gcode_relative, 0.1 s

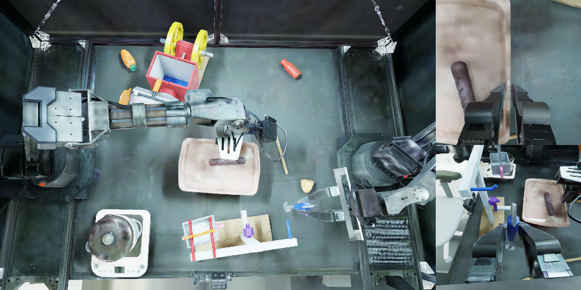R -122 -184 217, -10 90 -43, 99 12 2, 14. L 61 -12 107, -4 2 -100, 100 -7 -4, 5. Camera -122 33 850, 22 -4 -97, -1 -100 4

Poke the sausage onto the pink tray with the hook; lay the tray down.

T1 G91 G1 X0.0 Y0.0 Z0.0 A0.0 B0.0 C0.0 S0.0
T2 G91 G1 X1.9 Y0.3 Z-11.9 A0.3 B-0.2 C-0.1 S0.0
